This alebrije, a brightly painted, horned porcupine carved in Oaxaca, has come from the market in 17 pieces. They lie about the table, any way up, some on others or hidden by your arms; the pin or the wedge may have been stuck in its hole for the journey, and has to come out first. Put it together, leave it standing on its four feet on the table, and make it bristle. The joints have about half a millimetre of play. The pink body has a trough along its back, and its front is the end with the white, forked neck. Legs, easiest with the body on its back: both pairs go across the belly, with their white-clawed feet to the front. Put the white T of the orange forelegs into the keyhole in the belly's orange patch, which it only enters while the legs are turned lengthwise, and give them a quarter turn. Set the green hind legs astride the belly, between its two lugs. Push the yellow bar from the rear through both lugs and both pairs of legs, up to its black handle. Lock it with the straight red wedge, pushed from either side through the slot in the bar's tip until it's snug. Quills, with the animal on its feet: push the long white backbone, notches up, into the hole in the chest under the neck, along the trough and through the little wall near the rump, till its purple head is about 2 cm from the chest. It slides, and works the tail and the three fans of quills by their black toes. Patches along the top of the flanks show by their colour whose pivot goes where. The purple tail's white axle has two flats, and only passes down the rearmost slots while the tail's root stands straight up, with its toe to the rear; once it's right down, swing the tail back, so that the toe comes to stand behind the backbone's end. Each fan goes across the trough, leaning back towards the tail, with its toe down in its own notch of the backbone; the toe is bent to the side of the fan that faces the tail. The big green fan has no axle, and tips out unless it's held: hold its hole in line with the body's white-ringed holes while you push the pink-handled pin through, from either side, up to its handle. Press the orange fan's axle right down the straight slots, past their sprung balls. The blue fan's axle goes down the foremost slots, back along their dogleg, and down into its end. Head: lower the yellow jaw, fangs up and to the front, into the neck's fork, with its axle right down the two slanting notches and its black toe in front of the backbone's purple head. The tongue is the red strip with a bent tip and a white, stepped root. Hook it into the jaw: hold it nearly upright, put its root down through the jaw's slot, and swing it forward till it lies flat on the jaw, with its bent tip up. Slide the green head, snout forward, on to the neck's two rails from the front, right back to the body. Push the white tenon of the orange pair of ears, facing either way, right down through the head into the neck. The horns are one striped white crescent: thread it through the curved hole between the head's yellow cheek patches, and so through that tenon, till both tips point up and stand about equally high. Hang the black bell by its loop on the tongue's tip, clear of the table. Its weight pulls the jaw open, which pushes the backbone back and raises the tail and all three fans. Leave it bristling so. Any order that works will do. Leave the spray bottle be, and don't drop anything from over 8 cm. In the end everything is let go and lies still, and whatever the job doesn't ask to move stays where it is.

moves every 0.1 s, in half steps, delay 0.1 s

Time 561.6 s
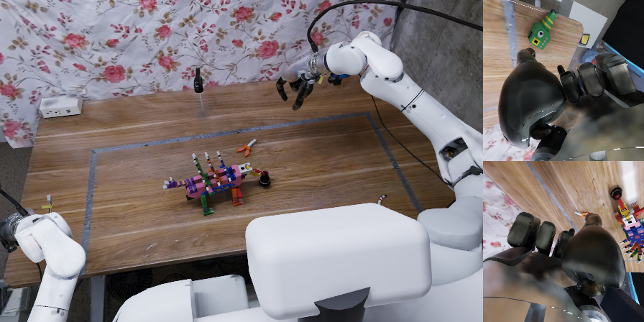C552 R534690454490599488545494411037e618655368 L367728365500600500404500528057e411684260

L498502498
L498504498
L499504496
L499504496
L498502498
L498502498
L498502498
L498502498
L498502498
L498502498
hold
L498514498
L498524498
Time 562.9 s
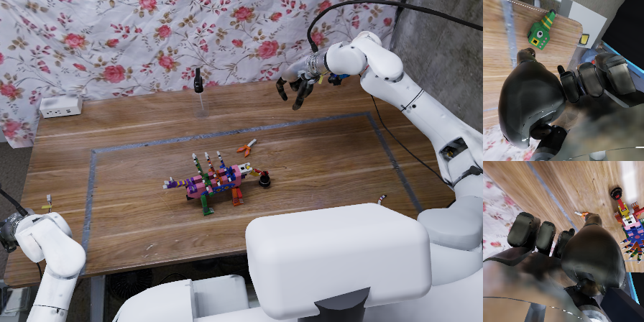C552 R534690454490599488545494411037e618655368 L366728365499600500404499528057e411684260

L501552496
L500566498500502498500
L505552497
L502540498
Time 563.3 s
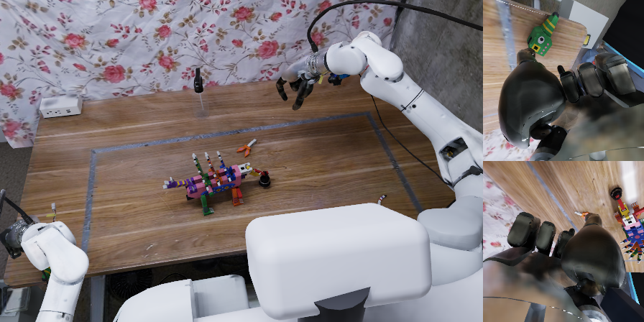C552 R534690454490599488545494411037e618655368 L366737364499600500404499529057e414687259

L500540502
L502542500500502500500
L502530500
L504524501
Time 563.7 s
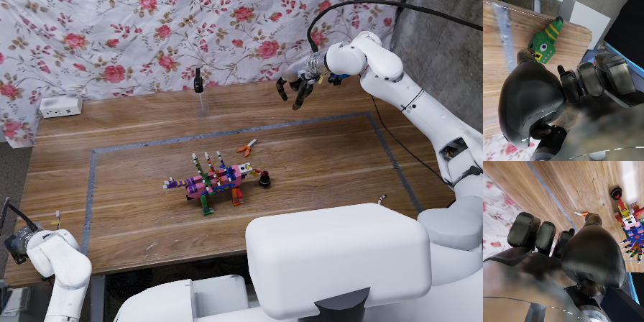C552 R534690454490599488545494411037e618655368 L365744364499600500404499529057e416689259

L504522501
L502518502
L502516502
L502510502
